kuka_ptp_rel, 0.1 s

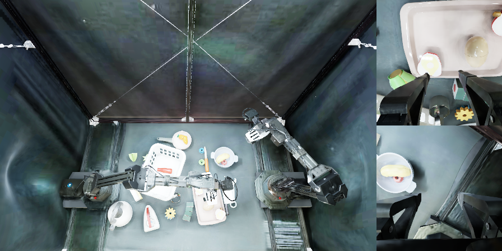R joints -63 -23 31 1 73 -2, 230 -336 202, 13 7 -99, 51 -86 1, 54. L joints -2 48 -47 1 87 -14, -25 -88 89, 1 -2 -100, -98 -18 -1, 40. Camera -227 25 1247, 45 -2 -89, 0 -100 2

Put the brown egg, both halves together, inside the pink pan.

R: GRIP(54.2)
L: PTP_REL {A1 -1.01, A2 0.47, A3 0.79, A4 0.00, A5 -1.75, A6 -1.49}
L: GRIP(39.8)
